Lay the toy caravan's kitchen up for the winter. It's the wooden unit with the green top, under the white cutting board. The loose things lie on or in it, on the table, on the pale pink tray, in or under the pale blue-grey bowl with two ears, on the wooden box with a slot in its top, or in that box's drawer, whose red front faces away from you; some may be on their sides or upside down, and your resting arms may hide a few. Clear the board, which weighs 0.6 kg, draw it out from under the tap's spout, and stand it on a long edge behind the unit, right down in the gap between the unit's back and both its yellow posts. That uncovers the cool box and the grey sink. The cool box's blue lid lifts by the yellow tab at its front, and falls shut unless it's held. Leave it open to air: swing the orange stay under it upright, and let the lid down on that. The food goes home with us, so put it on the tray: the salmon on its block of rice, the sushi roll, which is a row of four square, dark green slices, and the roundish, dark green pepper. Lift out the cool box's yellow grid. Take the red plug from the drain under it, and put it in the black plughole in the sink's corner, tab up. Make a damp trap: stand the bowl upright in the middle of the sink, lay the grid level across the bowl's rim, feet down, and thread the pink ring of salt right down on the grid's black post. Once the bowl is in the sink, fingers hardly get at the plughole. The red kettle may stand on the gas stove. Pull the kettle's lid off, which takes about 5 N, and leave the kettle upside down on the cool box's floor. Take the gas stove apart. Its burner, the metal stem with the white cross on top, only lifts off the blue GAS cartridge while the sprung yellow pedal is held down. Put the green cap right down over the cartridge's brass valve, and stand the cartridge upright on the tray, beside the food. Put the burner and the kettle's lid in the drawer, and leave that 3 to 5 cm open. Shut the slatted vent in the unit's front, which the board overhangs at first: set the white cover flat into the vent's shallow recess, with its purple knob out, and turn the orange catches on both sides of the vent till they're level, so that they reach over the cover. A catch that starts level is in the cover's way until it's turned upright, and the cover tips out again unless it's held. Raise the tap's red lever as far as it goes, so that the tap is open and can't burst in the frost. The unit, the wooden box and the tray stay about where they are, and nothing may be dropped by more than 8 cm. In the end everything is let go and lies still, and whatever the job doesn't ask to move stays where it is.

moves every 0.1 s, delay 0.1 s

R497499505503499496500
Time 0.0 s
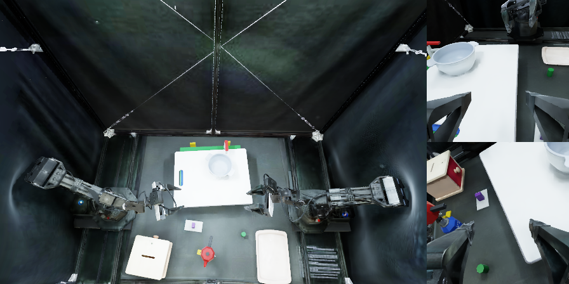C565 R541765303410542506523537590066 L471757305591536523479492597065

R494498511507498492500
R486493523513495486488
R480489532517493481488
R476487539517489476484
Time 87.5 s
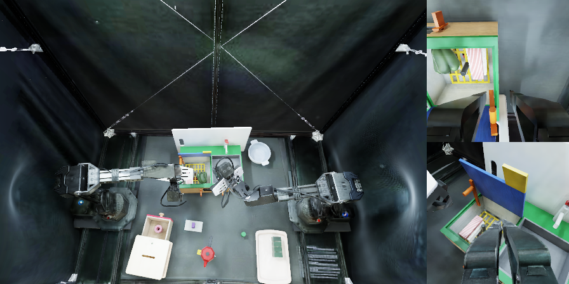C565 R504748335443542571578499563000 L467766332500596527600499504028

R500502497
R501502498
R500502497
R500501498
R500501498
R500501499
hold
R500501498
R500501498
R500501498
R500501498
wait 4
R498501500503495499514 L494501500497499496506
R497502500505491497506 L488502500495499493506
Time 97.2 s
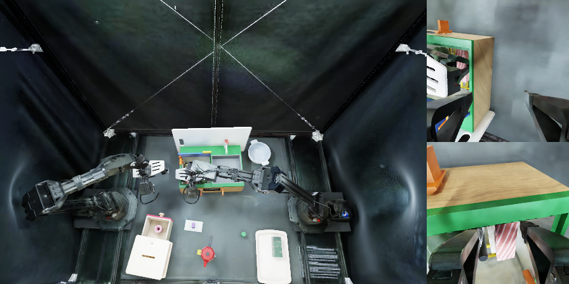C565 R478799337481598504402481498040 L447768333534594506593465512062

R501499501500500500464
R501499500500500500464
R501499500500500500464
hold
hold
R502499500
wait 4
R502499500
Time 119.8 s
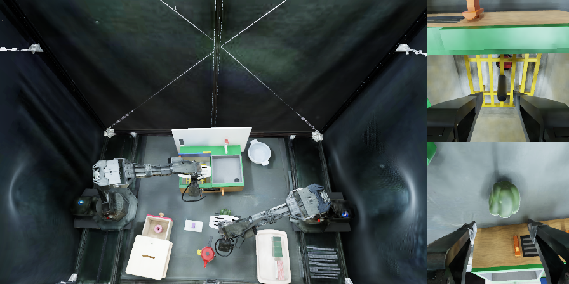C565 R524793291505594534401500514062 L487791342503597523600496502035

L494510501499499503500
L494510501499499503500
L494510501499499503500
L492513502500500503500
L491515502500500503500
L491514502
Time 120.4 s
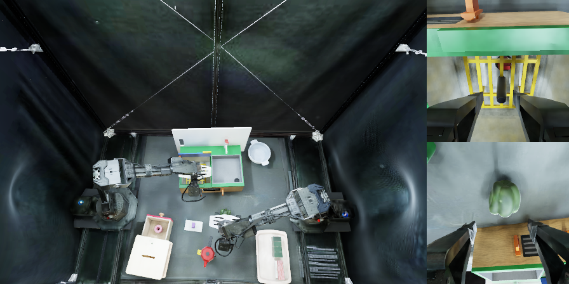C565 R524793292505594534401500514062 L486792342503597523600497502035

L491514502
L492512502
L493509502
L493509501
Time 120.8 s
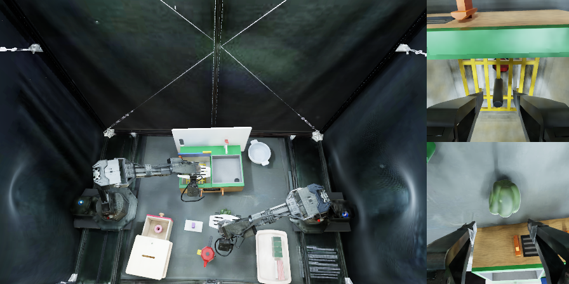C565 R524793292505594534401500514062 L486793342503597523600497502035

L494508501
L494508500
L494508501
L494508501
L494508501
L494508501
L494508501
L496506500
L498503500
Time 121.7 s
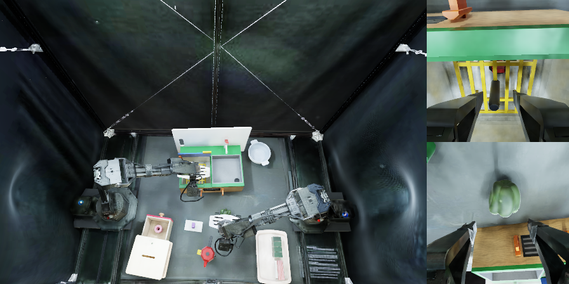C565 R524793292505594534401500514062 L485795343501597523600498502035

L499502499
L499502499
L499502499
L499502499
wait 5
L501497500
L504495500
L505493499
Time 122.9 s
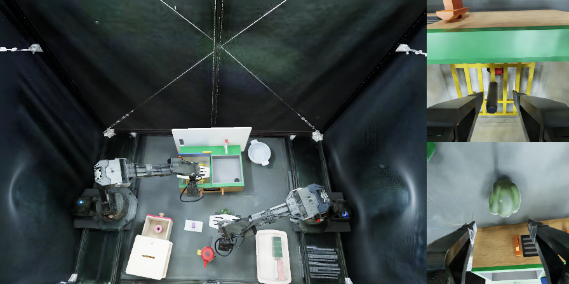C565 R524793292505594534401500514062 L484795343500597522600499503035

L507492499
L506493499
L506494499
L506495499500500499465
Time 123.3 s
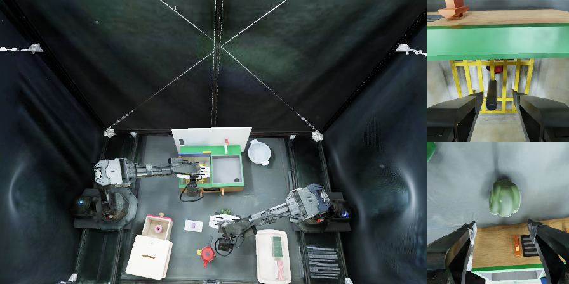C565 R524793292505594534401500514062 L484795343499597522600500503035

L505495500500500499465
L505496499500500499480
L505496499500500499490
L506496499500500498490
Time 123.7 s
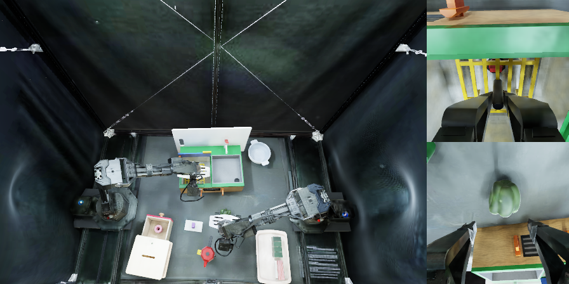C565 R524793292505594534401500514062 L484794343499597522600500504011

L505496499500501498490
L505496499
L505496499
L505496499
L505496499
L504496499
L505496499
L505496499
L504496499
L505496499
L505496499
L504496499
L505496499
L505496499
L505496499
L505496499
L505496499
L504496499
L504496500
L503497500
L502497500
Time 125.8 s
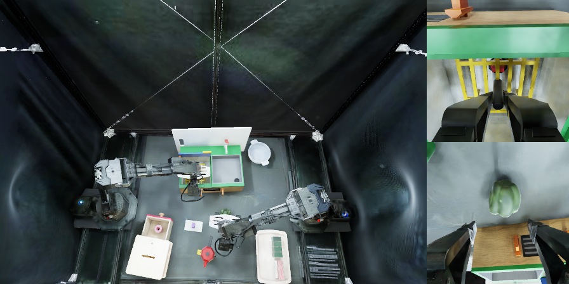C565 R524793292505594534401500514062 L485794343500598522600499504011

L502497500
L502497500
L502497500
L502498500
L501498500
L501498500
L501498500
L501498500
L501498500
L501498500
L501498499
L501498500
hold
R496507501500499500500
R493514502500497500500
R494524506 L501498500
R497531510
R501532512
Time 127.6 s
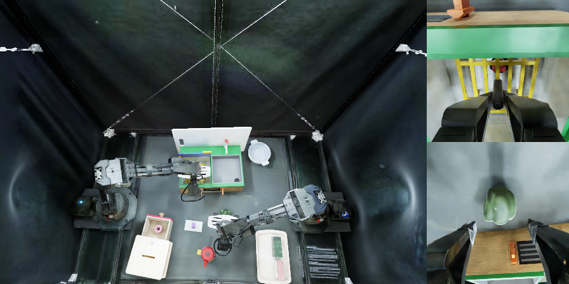C565 R522798292503594534401499512062 L485794343500598522600499503011

R503530512 L501498501
R504524509
R505520508 L500498501
R505513505
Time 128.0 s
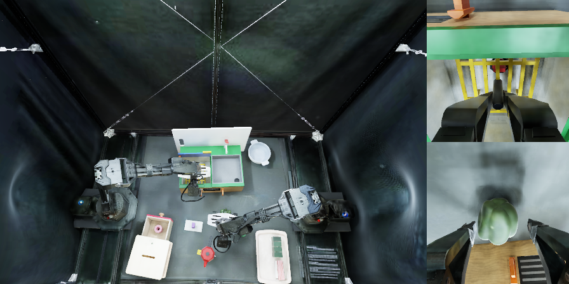C565 R522807296503594534401499511062 L485794343500598522600499503011

R504507503
R503504502
R504504502
R504504502
R504504502
R504504502
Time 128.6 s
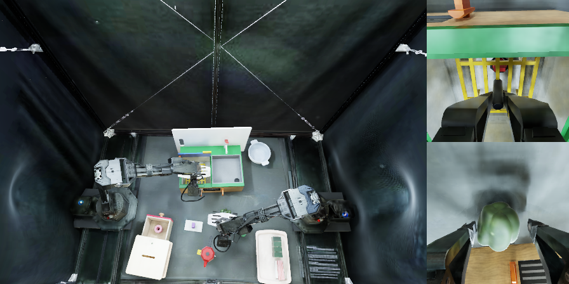C565 R522808296503594534401499511062 L485794343500598522600499503011

R504503502
R503503502
R502502502
R503503502
R502502501
R502502501
R503503501
R503503501
R503503501
R503503501
R503503501
R502502501
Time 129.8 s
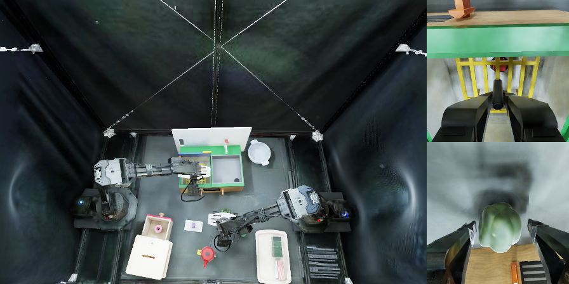C565 R523809296504594534401500511062 L485793343501598522600499503011

hold
hold
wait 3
R500500500500500500460
R500500500500500500460
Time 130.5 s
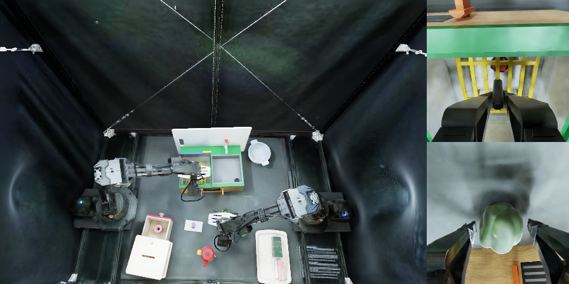C565 R523809297504594534401500511056 L485793343501598522600499503011

R500500500500500500460
R500500500500500500460
R500500500500500500460
hold
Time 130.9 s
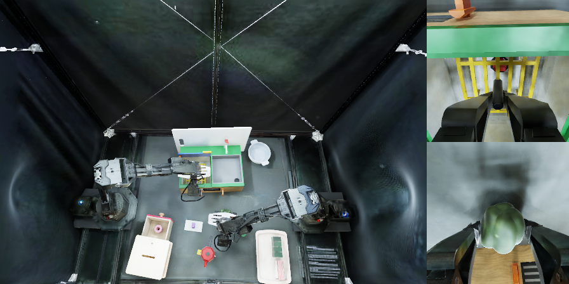C565 R523809297504594534401500511051 L485793343501598522600499503011

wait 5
R500491500
R500481499
R508469494500508500490
R513461487500515501490
R523465476500526502490
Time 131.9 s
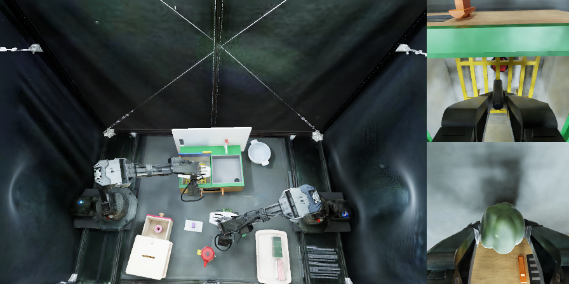C565 R527803297510593535402502522051 L485793343501598522600499503011

R531472467500532503490
R537478462499535502490
R541481463499536501490
R542486464499536500490
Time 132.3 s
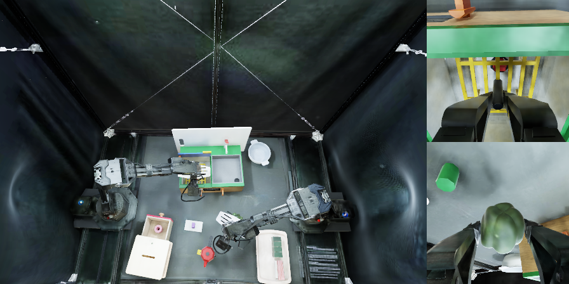C565 R537796287520593530419499558051 L485793343501598522600499503011

R543490464499536500490
R543497464499536500490
R543501463499536500490
R543504463499535501490
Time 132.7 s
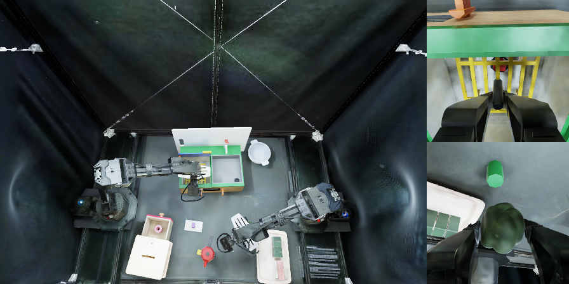C565 R551795276531593518456498590051 L485793343501598522600499503011

R543506463498535501490
R535511469498529501490
R528516475498523500490
R516521484499512500490
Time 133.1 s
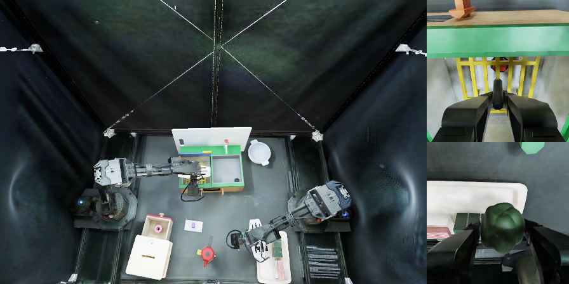C565 R564798266535594503497498600051 L485793343501598522600499503011

R508524491499504501490
R504523495
R503519497
R503511497
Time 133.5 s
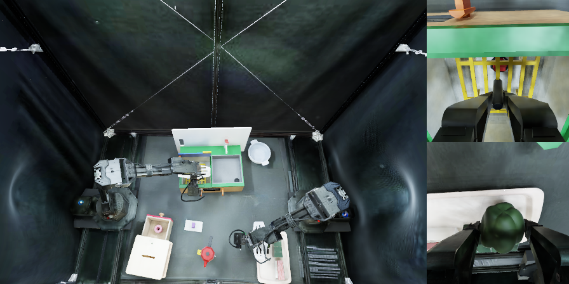C565 R567806263533594499506499600051 L485793343501598522600499503011

R503506497
R503503497
R503503498
R503502497500498499515
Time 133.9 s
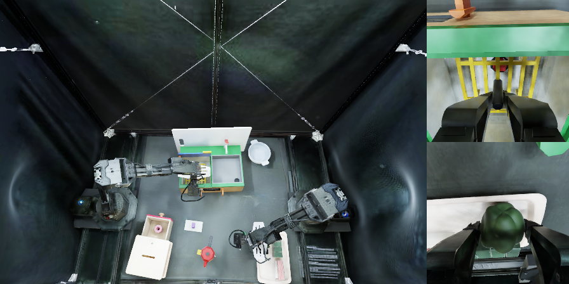C565 R567807263533594499506499600051 L485793343501598522600499503011

R503502497500499499515
R503502497500499499512
R503502497
R504502497
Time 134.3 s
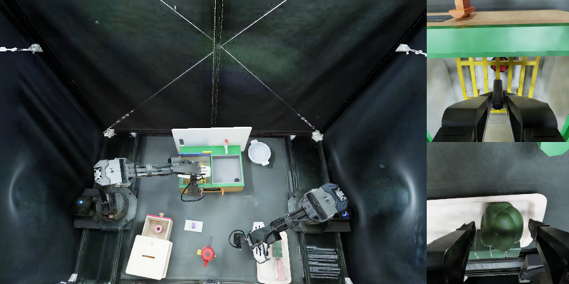C565 R567807263534594499506499600064 L485793343501598522600499503011

R503502497
R503501497
R503501497
R503501497
R503501497
R503501497
R502501498
R502501499
hold
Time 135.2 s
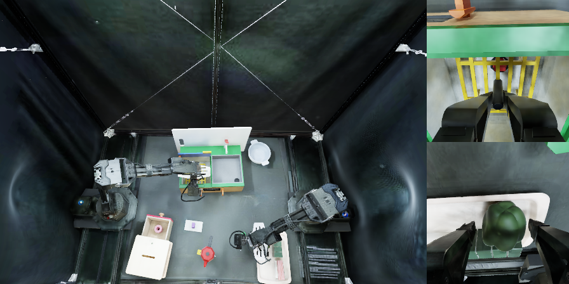C565 R567807263534594500505499600064 L485793343501598522600499503011

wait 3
R497492500 L499490500
R494483500 L499480500
R488466499499499500500 L501462500
R483452497499498502500 L502450500
